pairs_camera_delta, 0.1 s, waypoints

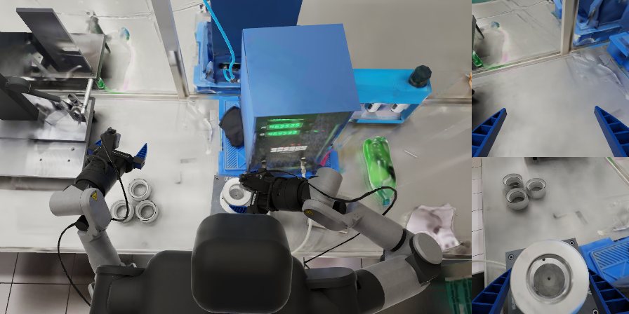R 7 106 1128, -72 3 69, 28 -90 33, 84. L -329 -43 1174, 24 -57 79, 96 27 -9, 102. Camera 1268, 0 -34 -94

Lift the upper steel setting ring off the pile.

R: position x=-1 y=+3 z=+7 rotation rx=+0.1 ry=+0.0 rz=+0.1 grip=-15
